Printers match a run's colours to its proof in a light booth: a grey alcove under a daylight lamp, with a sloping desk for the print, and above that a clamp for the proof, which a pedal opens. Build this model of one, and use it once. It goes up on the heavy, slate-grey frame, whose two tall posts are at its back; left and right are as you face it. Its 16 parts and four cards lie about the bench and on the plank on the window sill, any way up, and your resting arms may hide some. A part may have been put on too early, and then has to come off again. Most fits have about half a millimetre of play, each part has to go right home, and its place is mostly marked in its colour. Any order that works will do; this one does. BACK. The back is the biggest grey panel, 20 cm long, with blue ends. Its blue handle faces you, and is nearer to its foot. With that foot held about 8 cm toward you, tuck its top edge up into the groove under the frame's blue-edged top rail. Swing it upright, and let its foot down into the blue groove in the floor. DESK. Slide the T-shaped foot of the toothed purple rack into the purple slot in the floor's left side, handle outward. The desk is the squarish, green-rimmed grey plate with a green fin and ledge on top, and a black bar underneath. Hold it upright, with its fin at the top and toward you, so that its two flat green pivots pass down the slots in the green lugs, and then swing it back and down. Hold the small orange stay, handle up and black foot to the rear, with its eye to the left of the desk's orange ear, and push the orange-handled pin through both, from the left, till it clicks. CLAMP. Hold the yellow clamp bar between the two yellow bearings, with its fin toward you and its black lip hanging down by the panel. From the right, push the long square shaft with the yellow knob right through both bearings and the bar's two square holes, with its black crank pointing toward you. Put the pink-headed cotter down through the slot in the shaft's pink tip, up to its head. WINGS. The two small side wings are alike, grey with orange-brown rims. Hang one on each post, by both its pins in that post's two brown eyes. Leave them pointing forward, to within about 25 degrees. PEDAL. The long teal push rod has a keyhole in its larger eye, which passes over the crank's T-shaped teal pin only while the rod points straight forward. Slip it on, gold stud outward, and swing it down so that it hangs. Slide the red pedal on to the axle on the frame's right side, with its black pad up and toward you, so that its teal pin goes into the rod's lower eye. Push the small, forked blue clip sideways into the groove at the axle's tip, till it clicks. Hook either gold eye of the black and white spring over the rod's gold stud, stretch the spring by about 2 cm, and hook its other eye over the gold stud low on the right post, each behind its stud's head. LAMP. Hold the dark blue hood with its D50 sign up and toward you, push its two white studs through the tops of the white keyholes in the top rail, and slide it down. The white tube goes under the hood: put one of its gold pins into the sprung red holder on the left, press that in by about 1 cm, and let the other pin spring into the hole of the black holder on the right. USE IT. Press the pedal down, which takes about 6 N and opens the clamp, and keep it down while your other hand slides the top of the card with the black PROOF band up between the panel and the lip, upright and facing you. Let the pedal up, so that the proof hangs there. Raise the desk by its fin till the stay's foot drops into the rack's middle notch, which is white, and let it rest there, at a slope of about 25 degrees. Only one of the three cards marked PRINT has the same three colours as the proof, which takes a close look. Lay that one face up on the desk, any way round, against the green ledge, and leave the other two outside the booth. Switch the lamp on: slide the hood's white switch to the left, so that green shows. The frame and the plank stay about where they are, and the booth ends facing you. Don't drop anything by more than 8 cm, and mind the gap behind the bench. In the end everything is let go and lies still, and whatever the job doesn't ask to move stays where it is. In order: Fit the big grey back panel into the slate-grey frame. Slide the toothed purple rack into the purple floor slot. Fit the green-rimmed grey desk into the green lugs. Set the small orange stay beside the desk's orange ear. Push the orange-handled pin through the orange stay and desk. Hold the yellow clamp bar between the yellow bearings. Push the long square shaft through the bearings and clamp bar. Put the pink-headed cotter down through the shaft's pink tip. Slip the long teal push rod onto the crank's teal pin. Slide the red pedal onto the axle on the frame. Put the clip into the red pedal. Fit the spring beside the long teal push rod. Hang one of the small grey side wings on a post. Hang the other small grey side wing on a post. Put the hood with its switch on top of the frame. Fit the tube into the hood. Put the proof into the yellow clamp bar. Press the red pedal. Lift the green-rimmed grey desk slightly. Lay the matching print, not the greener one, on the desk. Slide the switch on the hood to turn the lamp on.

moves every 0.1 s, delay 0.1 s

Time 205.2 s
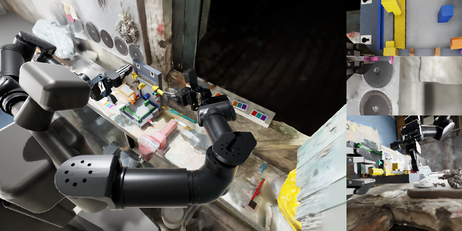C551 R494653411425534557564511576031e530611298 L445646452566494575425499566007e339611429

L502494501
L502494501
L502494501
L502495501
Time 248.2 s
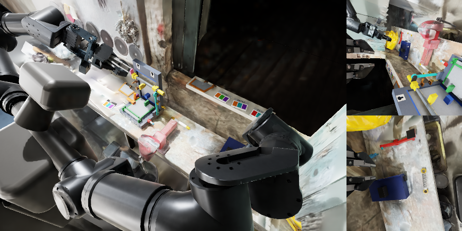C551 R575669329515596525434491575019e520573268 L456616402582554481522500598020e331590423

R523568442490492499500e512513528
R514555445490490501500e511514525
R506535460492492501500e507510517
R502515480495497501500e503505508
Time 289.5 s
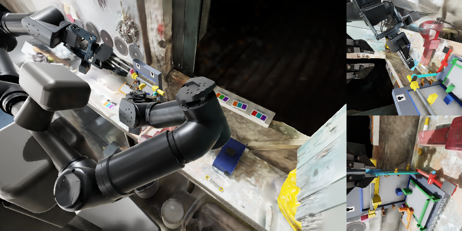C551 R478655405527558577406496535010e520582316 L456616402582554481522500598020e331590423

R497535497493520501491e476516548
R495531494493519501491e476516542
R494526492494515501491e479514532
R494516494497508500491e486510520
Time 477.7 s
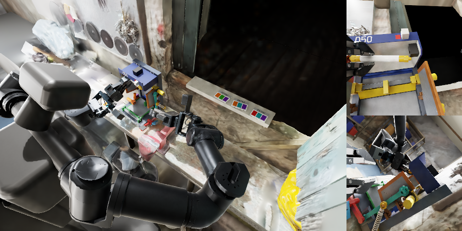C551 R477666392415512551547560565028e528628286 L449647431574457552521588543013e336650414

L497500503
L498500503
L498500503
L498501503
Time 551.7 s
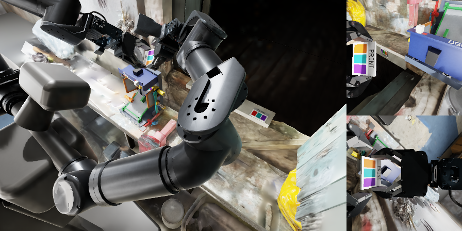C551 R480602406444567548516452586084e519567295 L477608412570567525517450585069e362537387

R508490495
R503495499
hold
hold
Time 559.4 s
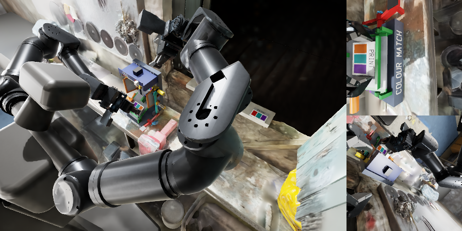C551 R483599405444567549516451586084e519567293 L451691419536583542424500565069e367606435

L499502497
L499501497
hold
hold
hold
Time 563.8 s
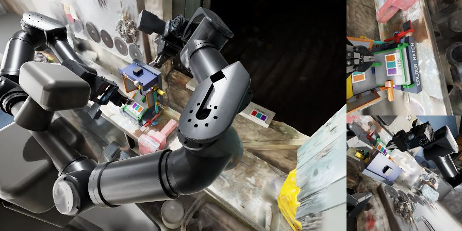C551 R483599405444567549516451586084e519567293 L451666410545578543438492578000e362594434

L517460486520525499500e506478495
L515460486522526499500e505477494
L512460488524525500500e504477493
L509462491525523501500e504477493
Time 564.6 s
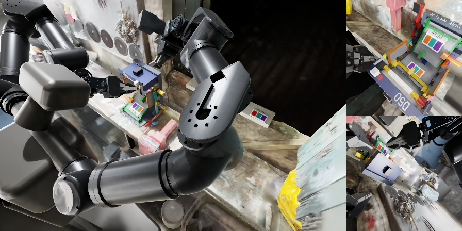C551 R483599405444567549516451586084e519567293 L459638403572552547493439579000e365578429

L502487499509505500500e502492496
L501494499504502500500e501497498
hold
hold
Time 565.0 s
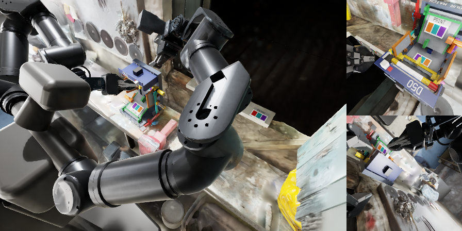C551 R483599405444567549516451586084e519567293 L459633402574547548498430571000e365575428

hold
hold
L505504503e502503502
L514509509e507507503
L515512511e508507504
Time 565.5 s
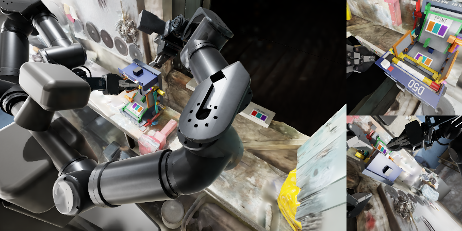C551 R483599405444567549516451586084e519567293 L461634403575546548498429571000e366576428

L508508507e504505502
L502504502
hold
hold
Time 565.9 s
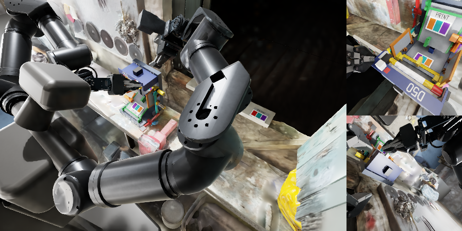C551 R483599405444567549516451586084e519567293 L464636405574547548499430571000e368577429

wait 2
L501500502499501500500
L502501503
L501501504
L501501502
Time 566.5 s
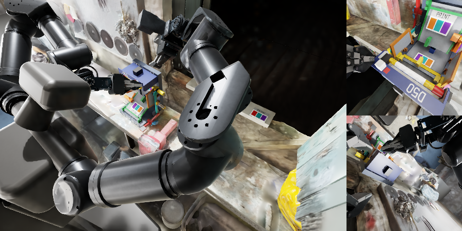C551 R483599405444567549516451586084e519567293 L465636406575547546500430572000e368578429

L499501503
L497501503
L496501503
L496501502
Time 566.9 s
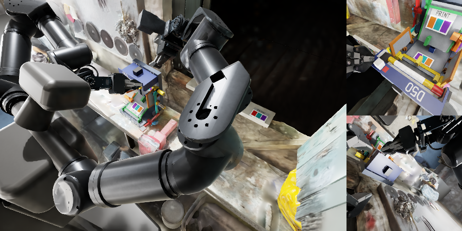C551 R483599405444567549516451586084e519567293 L464636407575547547499430572000e367578429

L496501502
L496501503
L496500503
L496500502
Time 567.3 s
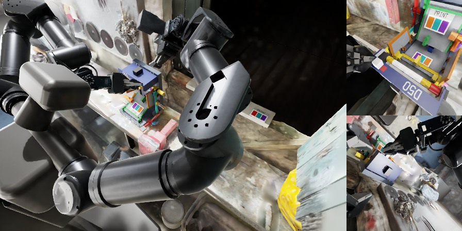C551 R483599405444567549516451586084e519567293 L463637408575547546499430572000e365579430

L497500502
L496501503
L496501503
L496500502
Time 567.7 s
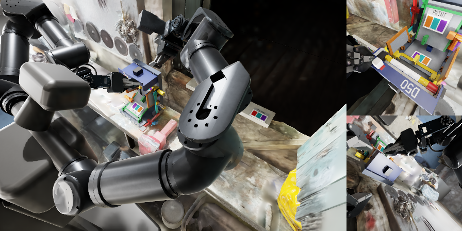C551 R483599405444567549516451586084e519567293 L462637409575547546499430572000e363579430

L496500502
L496500503
L496501502
L496501502e495506502
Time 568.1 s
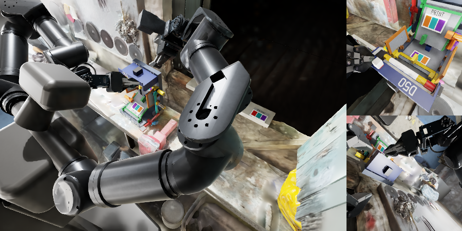C551 R483599405444567549516451586084e519567293 L461637409575547546499430572000e362580430

L496501502
L498501501
hold
hold
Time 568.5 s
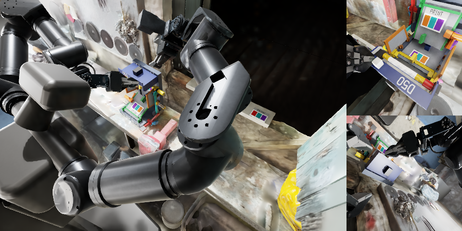C551 R483599405444567549516451586084e519567293 L461636410575547546499430572000e361581430

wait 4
L496496493500500499500e500497499
L489486477e503487495
L483479466e506478491
L488479471502501499500e507479491
L495488486e505489495
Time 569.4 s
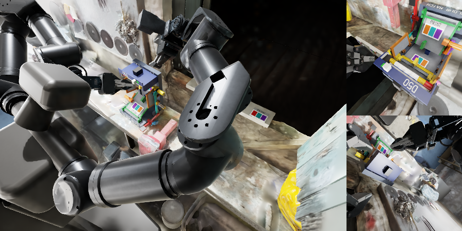C551 R483599405444567549516451586084e519567293 L455632401574548547499431573000e361577429

L500495496
L501498499
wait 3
L501499499500500500540
L500499500500500500540
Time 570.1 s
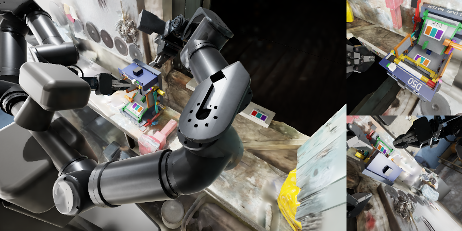C551 R483599405444567549516451586084e519567293 L455631399575547547499430572004e362575428

L500499500500500500540
L500500500500500500533
L500500500500500500520
L500500500500500500510
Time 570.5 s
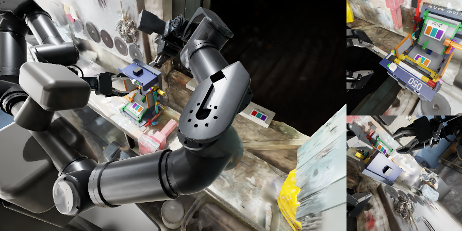C551 R483599405444567549516451586084e519567293 L455630399575547547499430572053e362575428

hold
hold
hold
hold
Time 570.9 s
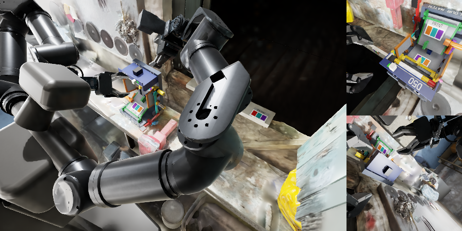C551 R483599405444567549516451586084e519567293 L455630399575547547499430572058e362575428

hold
hold
hold
hold
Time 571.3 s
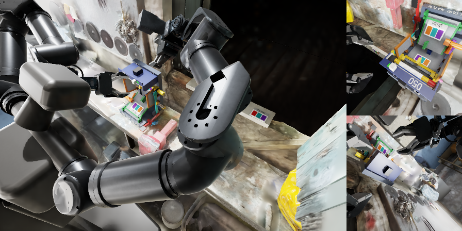C551 R483599405444567549516451586084e519567293 L455630399575547547499430572058e362575428

hold
hold
hold
hold
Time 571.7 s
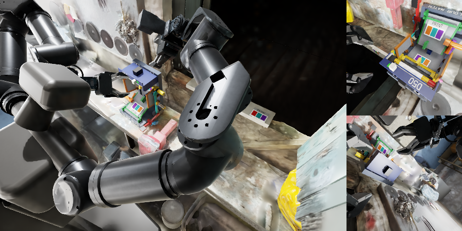C551 R483599405444567549516451586084e519567293 L455630399575547547499430572058e362575428

hold
hold
hold
hold
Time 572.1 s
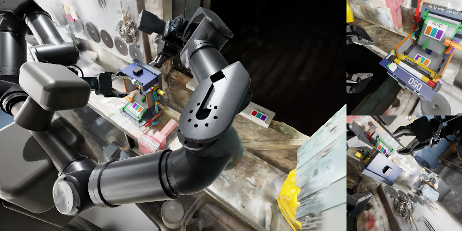C551 R483599405444567549516451586084e519567293 L455630399575547547499430572058e362575428

done
